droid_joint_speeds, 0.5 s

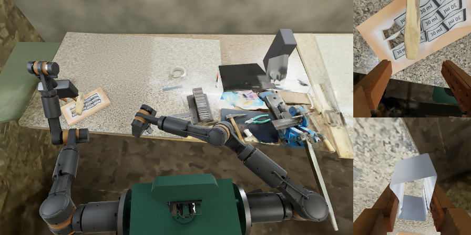R joints 6 134 139 27 130 -60 10, 420 184 58, 15 21 -97, -81 58 0, 21. L joints -155 -77 98 -76 -19 132 -9, 567 554 152, 12 0 -99, 5 -100 1, 44. Camera -31 24 996, 48 -2 -88, -5 -100 0

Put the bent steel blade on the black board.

[0.62, -0.66, 0.02, 0.98, 0.21, 0.25, 0.03, 0.80, 0.00, 0.00, 0.00, 0.00, 0.00, 0.00, 0.00, 0.39]
